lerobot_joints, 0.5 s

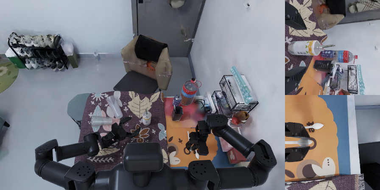R joints -68 -91 83 -118 15 -54 77, 237 -344 86, -13 2 -99, 9 100 0, 22. L joints -61 68 -103 -125 55 -12 18, 411 23 146, 63 -73 -26, -76 -65 0, 95. Camera -90 5 1245, 55 -2 -83, -3 -100 1
{"right_j1.pos": -67.9, "right_j2.pos": -91.2, "right_j3.pos": 83.3, "right_j4.pos": -118.2, "right_j5.pos": 15.3, "right_j6.pos": -54.4, "right_j7.pos": 77.1, "right_grip.pos": 20, "left_j1.pos": -61.0, "left_j2.pos": 67.6, "left_j3.pos": -102.8, "left_j4.pos": -125.4, "left_j5.pos": 55.3, "left_j6.pos": -11.6, "left_j7.pos": 17.5, "left_grip.pos": 88}

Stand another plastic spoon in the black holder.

{"right_j1.pos": -68.8, "right_j2.pos": -91.1, "right_j3.pos": 82.2, "right_j4.pos": -113.5, "right_j5.pos": -4.1, "right_j6.pos": -40.5, "right_j7.pos": 87.2, "right_grip.pos": 0, "left_j1.pos": -61.0, "left_j2.pos": 67.6, "left_j3.pos": -102.8, "left_j4.pos": -125.4, "left_j5.pos": 55.3, "left_j6.pos": -11.6, "left_j7.pos": 17.5, "left_grip.pos": 88}
